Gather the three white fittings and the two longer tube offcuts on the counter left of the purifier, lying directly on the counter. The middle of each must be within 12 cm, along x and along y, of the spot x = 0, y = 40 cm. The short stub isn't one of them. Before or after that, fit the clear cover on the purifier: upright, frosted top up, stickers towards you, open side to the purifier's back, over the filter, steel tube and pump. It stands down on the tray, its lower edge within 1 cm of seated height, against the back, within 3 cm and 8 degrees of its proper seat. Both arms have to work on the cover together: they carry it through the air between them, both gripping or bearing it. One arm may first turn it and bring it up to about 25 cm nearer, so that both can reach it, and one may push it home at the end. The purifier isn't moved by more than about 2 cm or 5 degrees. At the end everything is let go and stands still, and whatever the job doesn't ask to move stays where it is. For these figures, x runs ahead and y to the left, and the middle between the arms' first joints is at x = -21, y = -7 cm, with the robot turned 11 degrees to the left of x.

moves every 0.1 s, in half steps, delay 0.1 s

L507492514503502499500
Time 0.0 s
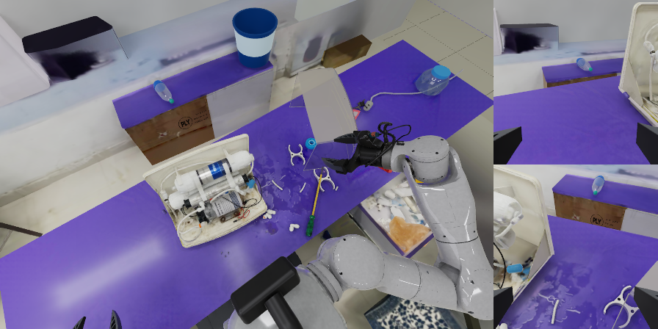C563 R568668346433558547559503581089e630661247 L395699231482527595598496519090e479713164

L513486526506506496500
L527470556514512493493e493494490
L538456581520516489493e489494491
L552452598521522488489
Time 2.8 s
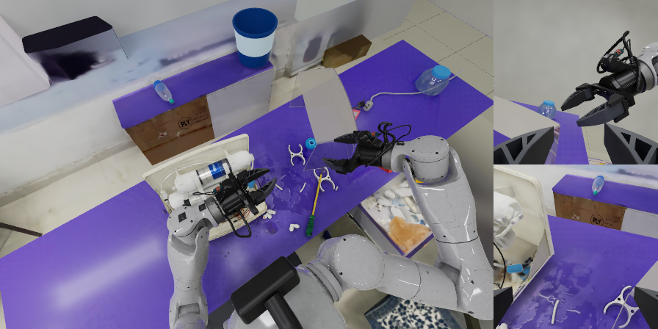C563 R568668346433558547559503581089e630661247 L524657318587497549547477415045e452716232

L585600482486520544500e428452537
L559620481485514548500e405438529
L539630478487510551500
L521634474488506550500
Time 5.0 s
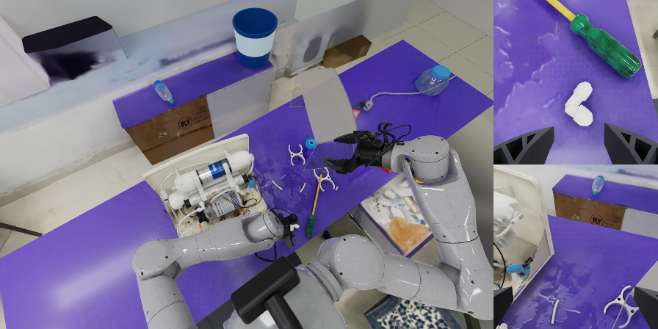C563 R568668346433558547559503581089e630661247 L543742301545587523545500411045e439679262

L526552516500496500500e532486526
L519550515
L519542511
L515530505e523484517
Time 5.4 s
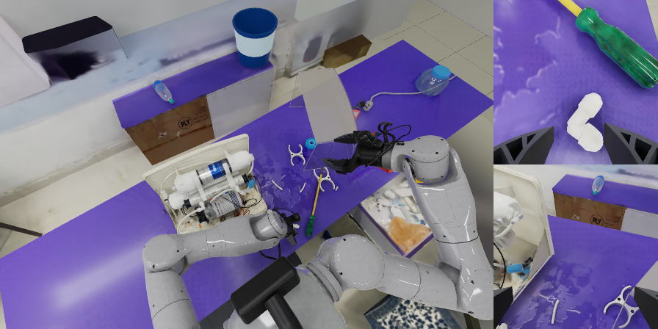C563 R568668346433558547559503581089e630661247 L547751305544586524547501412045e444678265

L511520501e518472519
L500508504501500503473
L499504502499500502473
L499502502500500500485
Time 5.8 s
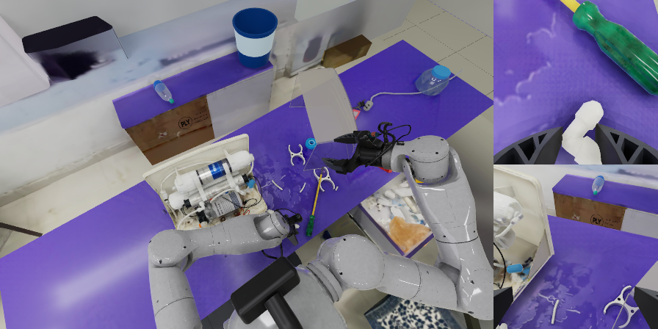C563 R568668346433558547559503581089e630661247 L549754305544587524547500412026e446675267

L500502500500500500492e502484505
L498502499500500500492e502484505
L496502500499502502492
hold
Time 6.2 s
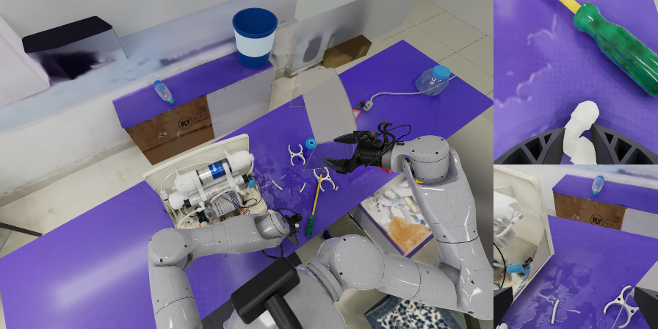C563 R568668346433558547559503581089e630661247 L549754305544586524547500412026e447674268

hold
hold
hold
hold
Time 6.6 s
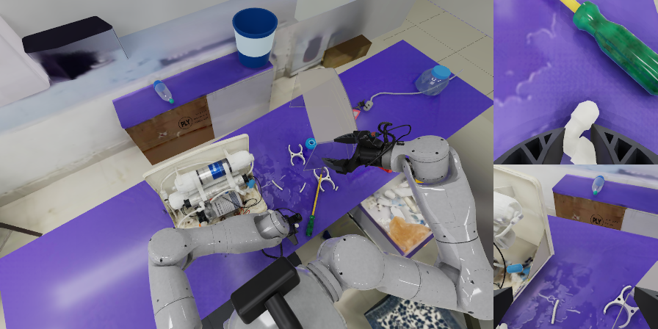C563 R568668346433558547559503581089e630661247 L549754305544587523547500412026e446673268

hold
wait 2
L493486497
L486472492
L464446483503498499490
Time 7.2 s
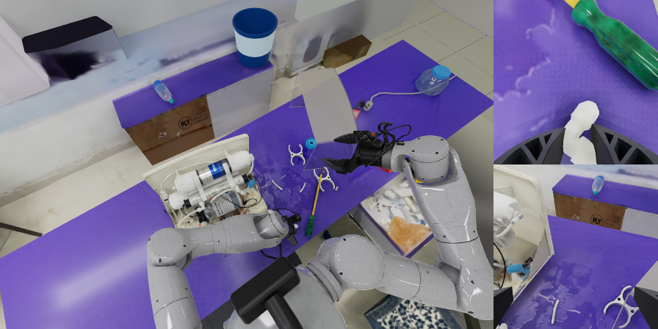C563 R568668346433558547559503581089e630661247 L548753304544587522547499412026e444672267

L441428475e433442478
L407448464503492499490e410444457
L382474459504486500490
L372492448500486500490
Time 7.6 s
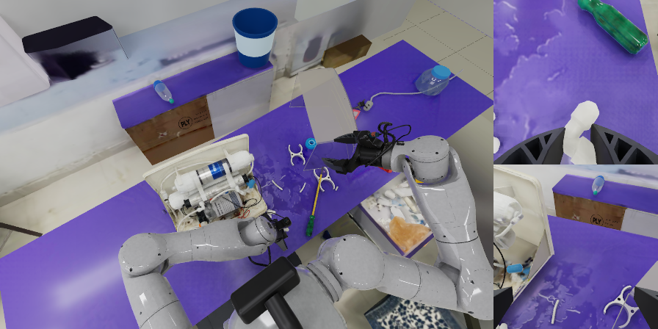C563 R568668346433558547559503581089e630661247 L530743295543587525551500414026e428663258

L372492448500486500490
L372492448500484500490
L372494448501484498490
L370494452503484499490
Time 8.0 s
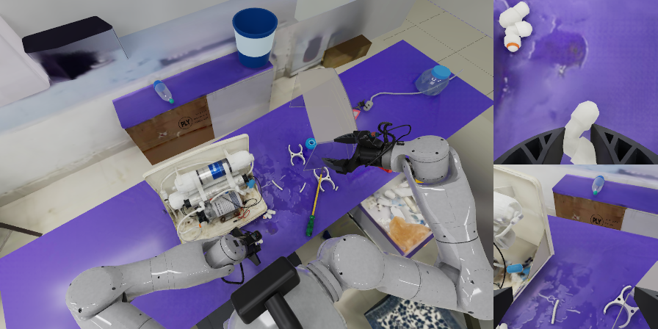C563 R568668346433558547559503581089e630661247 L504743284541587529559499419026e410658234

L369494455502484501490
L367492459502484501490e473486318
L365490463502482501490e494496310
L365494463501480498490
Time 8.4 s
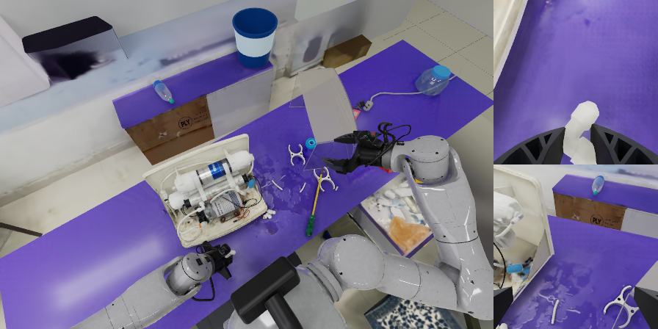C563 R568668346433558547559503581089e630661247 L477743274537587532566499425026e404654200

L364494466503482499490
L359494471504482502490
L360492475504480502490
L359492477504482502490
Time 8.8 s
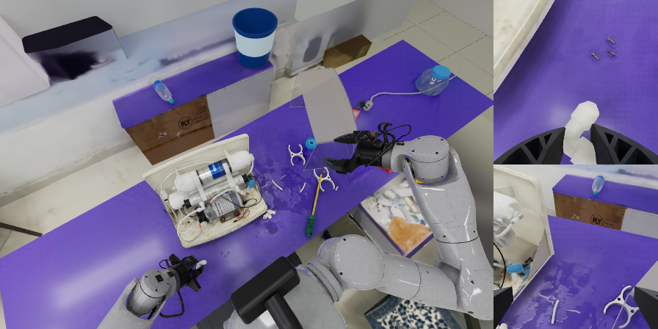C563 R568668346433558547559503581089e630661247 L453743266535587535573499431026e409655174

L359492477504482502490
L359492477501482503490
L359494477501484503490e513492482
L361498478503486503490e502486496
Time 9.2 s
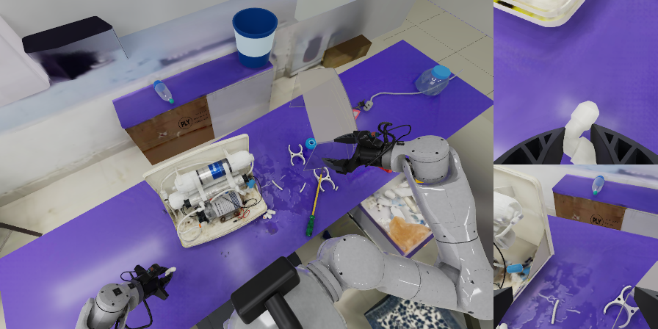C563 R568668346433558547559503581089e630661247 L421741261530586541581500441026e416657162

L370514467498486499490
L414542476498490499490
L455564493
L489556495
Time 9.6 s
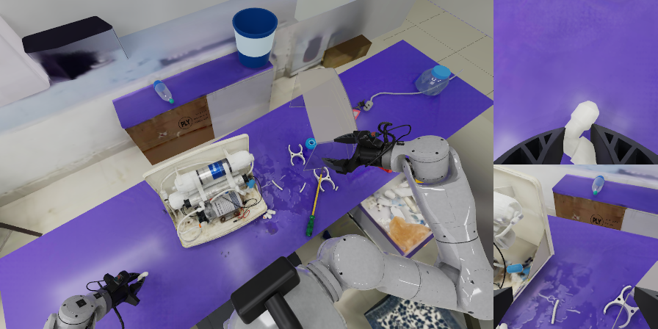C563 R568668346433558547559503581089e630661247 L403747257527586543585500447026e416656163

L499536497
L501516503500500500515
L501504503500500500515
L500498504502500501510
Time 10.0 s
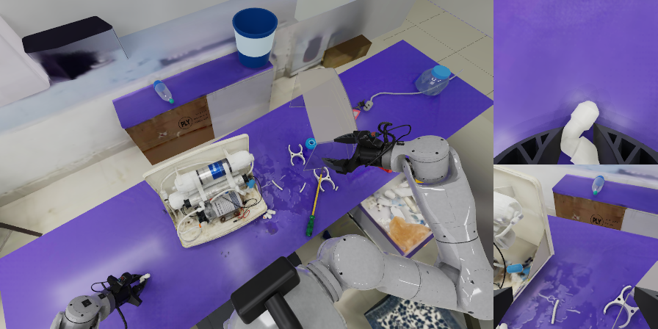C563 R568668346433558547559503581089e630661247 L402754256527587542585499447034e413656166

L500498504
L501498503
L501498503
L501498503
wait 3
L500484500
L500470500
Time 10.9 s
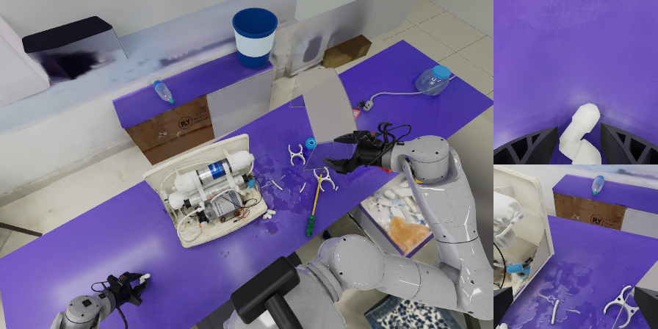C563 R568668346433558547559503581089e630661247 L402753256527587542585500447040e414656166

L515444505502506501500
L536426508504510502500
L578448516509522504500
L615478517511534505500
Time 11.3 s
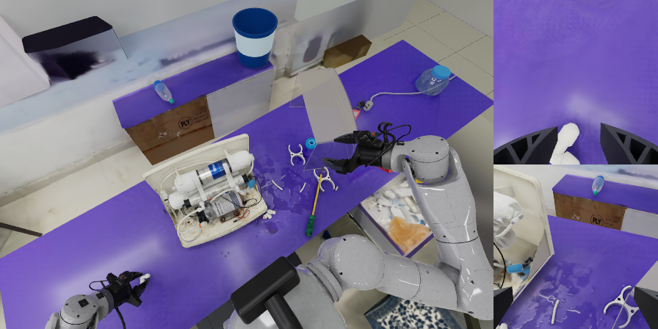C563 R568668346433558547559503581089e630661247 L411742257529586542580503440040e417656161

L633494517510538502494
L634498515510536502494
L636500516510536502494
L638500515508538502500e476492533
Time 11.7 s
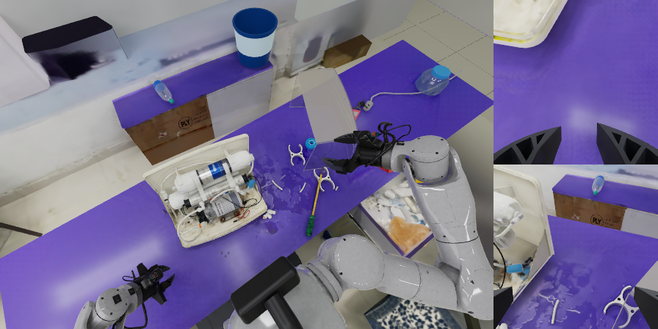C563 R568668346433558547559503581089e630661247 L434741261536584541564509423034e417656161

L636500520507538503500
L638504519505538504500
L636500529504538506495
L632496538503538508495
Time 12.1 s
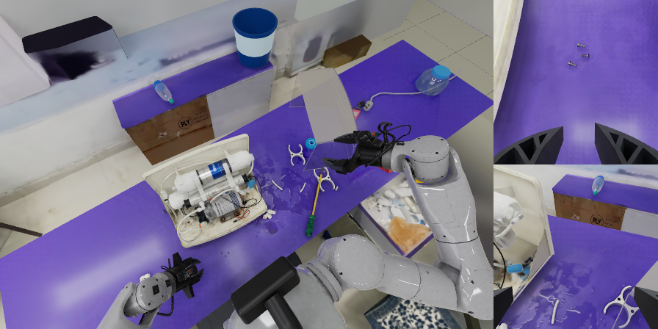C563 R568668346433558547559503581089e630661247 L464740267543584534539517409030e409658178

L628496547504538511500
L626496556502538514500e479558675
L606496553499532513500e500560663
L595496548498524508500
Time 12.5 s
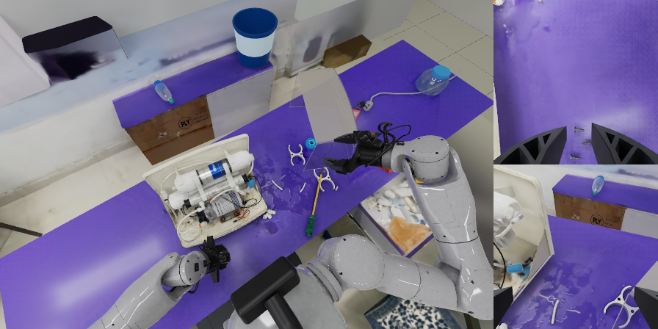C563 R568668346433558547559503581089e630661247 L487740278542588524514520403027e404663208

L572498548497520512500
L567494550499520513500
L576494570499520517500
L590494583497522521500
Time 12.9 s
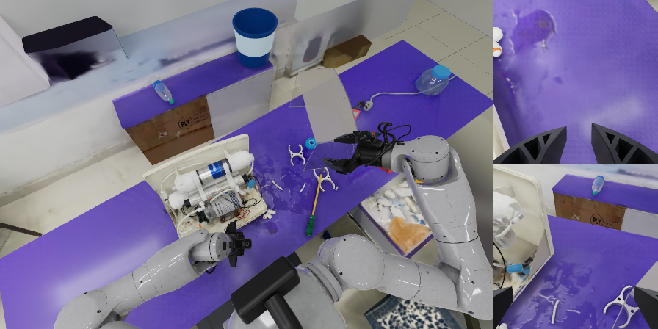C563 R568668346433558547559503581089e630661247 L501740289535592516500517402027e413666237

L597492595500520524500
L596494599501518527500
L584498591500514524500
L568498586501510522500
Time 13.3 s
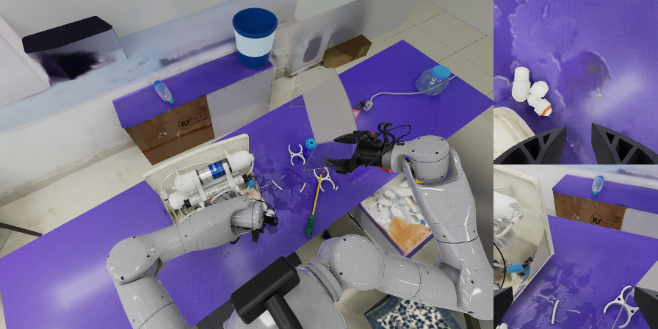C563 R568668346433558547559503581089e630661247 L520739308521597511485515402027e434661263

L547498561501506516500
L530498540503504512500
L511502518501502507500
L503500508
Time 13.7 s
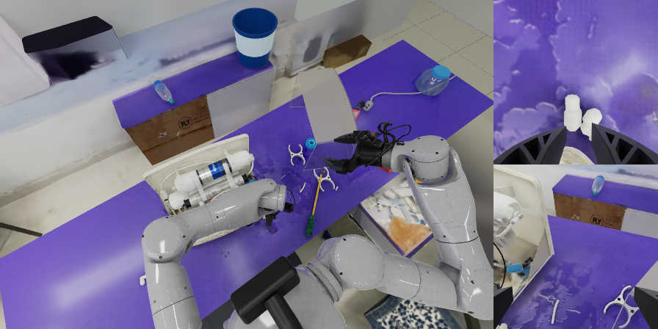C563 R568668346433558547559503581089e630661247 L527739317513598512481514403027e449656272

hold
hold
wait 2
L499510502
L502520505
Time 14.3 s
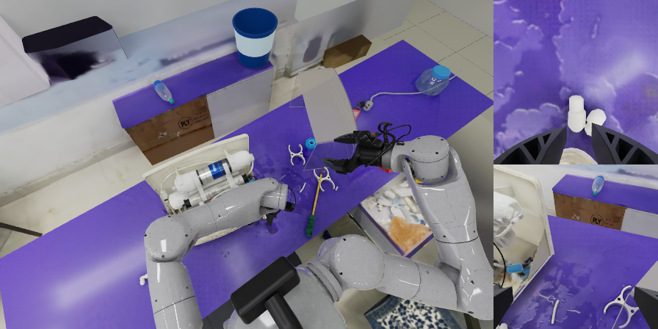C563 R568668346433558547559503581089e630661247 L526739318513598512481514403027e451657273

L507542510497500501500
L510560511
L510558507
L510550502
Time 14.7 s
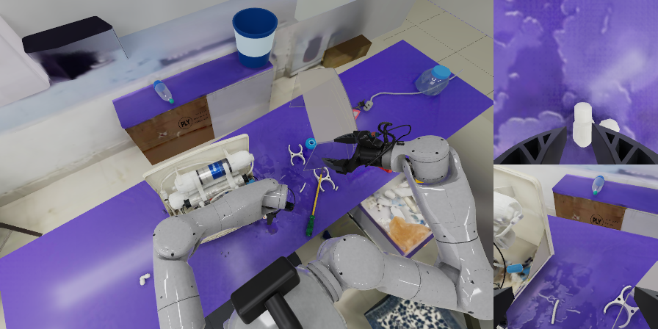C563 R568668346433558547559503581089e630661247 L528749320512599511481513403027e454661273

L506534501
L504524500
L504512502498500499481
L503506499498500499481
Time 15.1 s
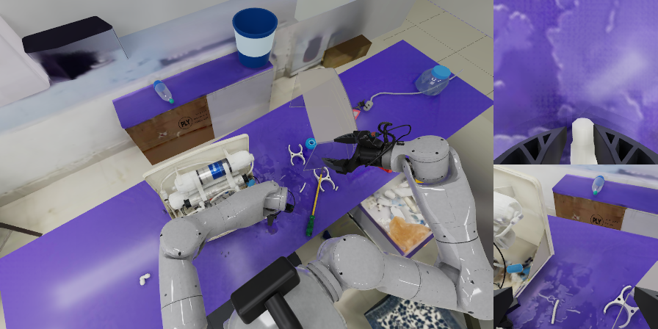C563 R568668346433558547559503581089e630661247 L529754320512599510481513403023e456664273

L501502498498500499491
L501502498500500500493
L501502498500500500493
L501502498500500500493
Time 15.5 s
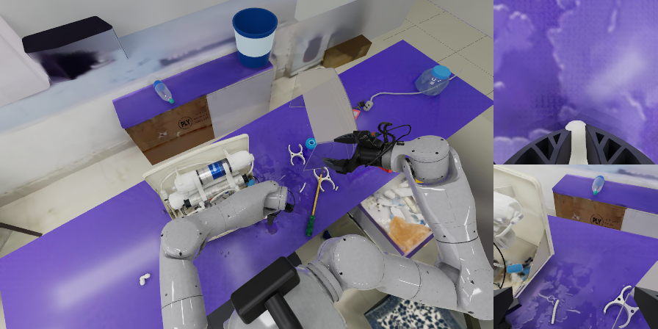C563 R568668346433558547559503581089e630661247 L529754321513599510481512403016e456664273

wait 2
L497486497
L496472494
L484440486
L473418477499502497490
L447436447498508495490
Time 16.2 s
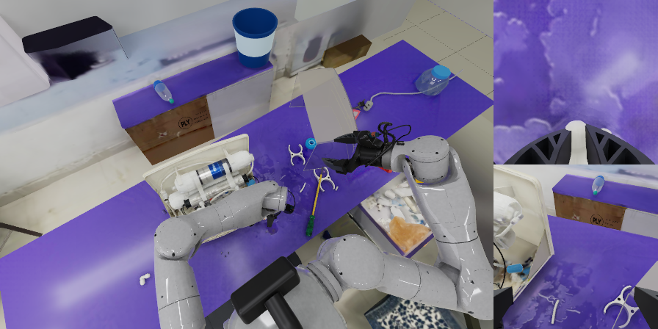C563 R568668346433558547559503581089e630661247 L527744316514599508480511403016e449660271

L425464419496510494490
L407484409498508495490
L400490417500506496490
L391496421500504500490
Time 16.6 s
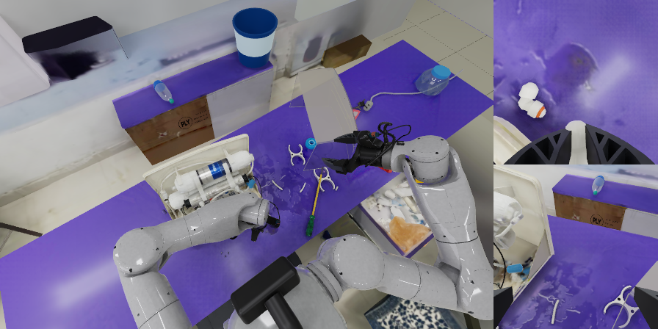C563 R568668346433558547559503581089e630661247 L512740300518598505474510404016e432656262

L389496430
L390496432504502502490e414490395
L390496437e422492383
L410498446501498503490
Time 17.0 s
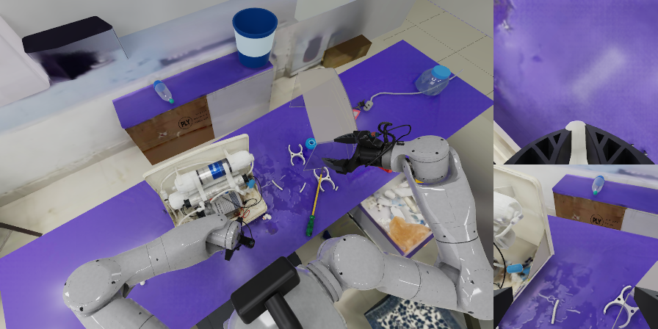C563 R568668346433558547559503581089e630661247 L490740285517598506470511405016e414653243

L426498460
L428496460504500502490
L421498457
L405498448503496503490
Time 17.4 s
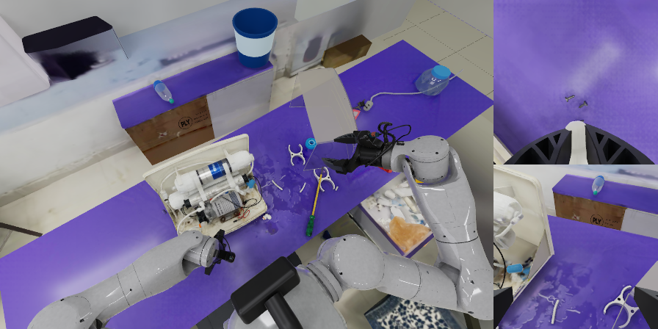C563 R568668346433558547559503581089e630661247 L475740275516598507470511405016e405650223

L391498439505496504490e485510341
L384498436503496503490e501522325
L385500434502492501490
L384500436502490501490
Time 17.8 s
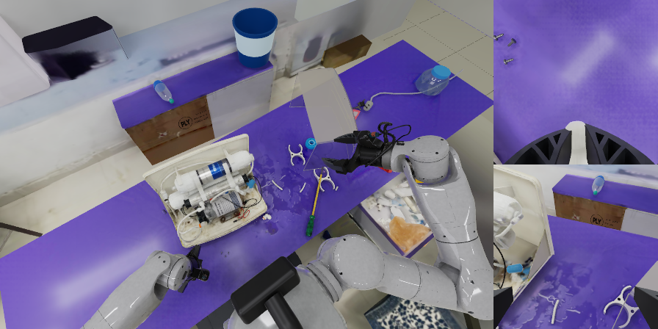C563 R568668346433558547559503581089e630661247 L450740260514599508469512406016e405652190

L382502435502488501490
L381502439502486501490
L379502438501484503490
L383508442501486503490
